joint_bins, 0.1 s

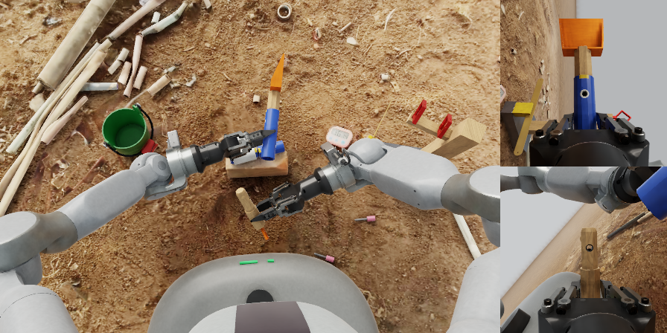R joints -2 57 -85 61 84 3 -74, 297 13 247, -41 90 -14, 66 19 -73, 28. L joints 18 -52 60 -65 -128 24 48, 483 -29 291, 30 -95 0, 0 0 100, 32. Camera 148 25 1255, 26 0 -97, -2 -100 0

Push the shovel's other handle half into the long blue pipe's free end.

126 124 129 132 137 120 130 0 126 128 132 128 126 127 129 0
